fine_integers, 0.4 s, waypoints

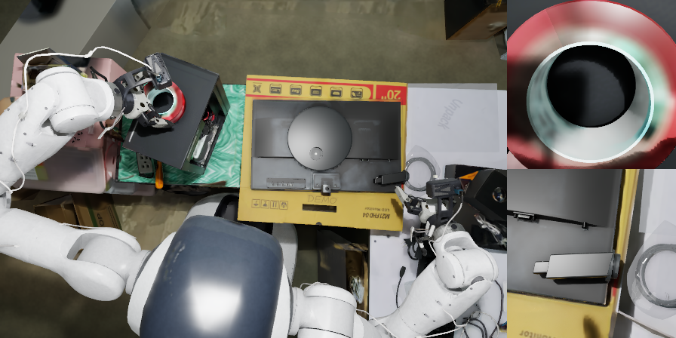R 357 -449 280, 74 31 -60, 38 -93 -2, 120. L 384 251 386, 32 -38 -87, -77 -64 -1, 115. Camera 236 -35 1182, 5 3 -100, 25 -97 -2
35707,-44904,28022,-26024,-4967,-13049,12020,38421,25099,38575,25716,-12100,6959,11511

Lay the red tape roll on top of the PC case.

35707,-44904,28022,-26024,-4967,-13049,12020,38455,24938,37557,25702,-12099,6940,7379
